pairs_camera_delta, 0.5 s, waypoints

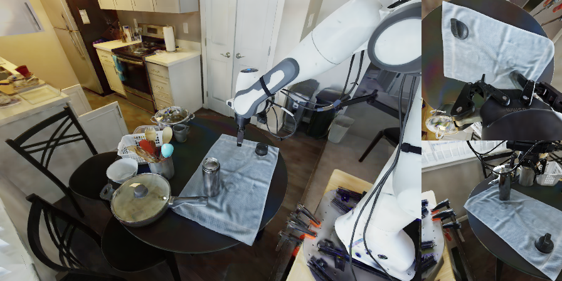R 143 0 916, 0 78 63, -16 62 -77, 88. Camera 824, -2 -77 -63

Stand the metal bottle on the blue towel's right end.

position x=-136 y=+56 z=-116 rotation rx=-0.1 ry=+1.8 rz=-0.3 grip=+1
